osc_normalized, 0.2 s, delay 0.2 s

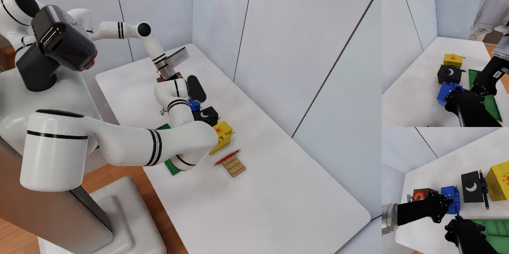R 340 67 92, 20 41 -89, -6 -90 -42, 7. L 400 83 111, 18 -62 -76, -96 -28 0, 0. Camera 66 -501 847, 31 52 -80, 85 -52 0

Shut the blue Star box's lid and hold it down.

[-0.001, -0.002, -0.001, 0.000, 0.000, 0.000, 0.32, 0.000, 0.000, 0.000, 0.000, 0.000, 0.000, 1.00]
